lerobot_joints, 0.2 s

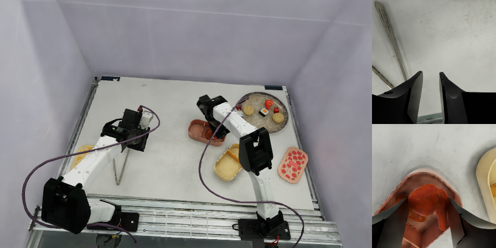R joints 29 133 117 -76 32 95, 416 -135 57, 23 -49 -84, -90 -44 1, 53. L joints -16 76 58 -42 0 0, 291 224 121, 48 -13 -87, -26 -96 0, 25. Camera -123 32 950, 54 0 -84, 5 -100 3
{"right_j1.pos": 29.5, "right_j2.pos": 133.5, "right_j3.pos": 116.8, "right_j4.pos": -76.1, "right_j5.pos": 31.9, "right_j6.pos": 94.6, "right_grip.pos": 65, "left_j1.pos": -16.0, "left_j2.pos": 76.5, "left_j3.pos": 58.4, "left_j4.pos": -41.8, "left_j5.pos": -0.5, "left_j6.pos": -0.2, "left_grip.pos": 30}

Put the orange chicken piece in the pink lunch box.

{"right_j1.pos": 29.5, "right_j2.pos": 134.1, "right_j3.pos": 114.0, "right_j4.pos": -71.8, "right_j5.pos": 31.9, "right_j6.pos": 94.6, "right_grip.pos": 26, "left_j1.pos": -16.0, "left_j2.pos": 76.5, "left_j3.pos": 58.4, "left_j4.pos": -41.8, "left_j5.pos": -0.5, "left_j6.pos": -0.2, "left_grip.pos": 31}
